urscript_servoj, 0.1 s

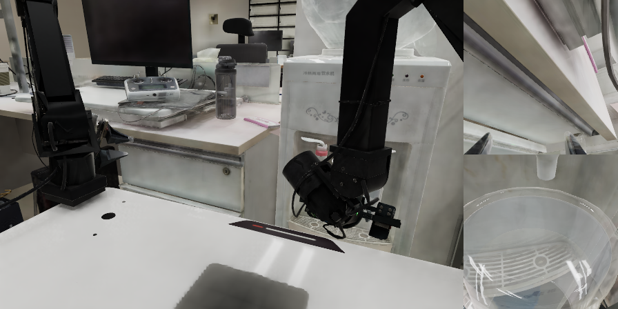R joints 60 131 37 35 58 54, 282 -102 -78, 86 -19 -47, -21 -98 2, 75. L joints 58 133 55 1 79 19, 310 492 -29, 85 -48 -23, -7 -54 84, 51. Camera -304 -110 230, 86 40 -33, 42 -91 0
servoj([1.0439, 2.2861, 0.6498, 0.6123, 1.0186, 0.9341]) # right
rq_move(38) # right
servoj([1.0152, 2.3209, 0.9579, 0.0193, 1.3736, 0.3357]) # left
rq_move(107) # left

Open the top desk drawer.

rq_move(158) # right
servoj([1.0359, 2.3617, 0.9209, 0.4607, 1.3619, -0.2167]) # left
rq_move(109) # left
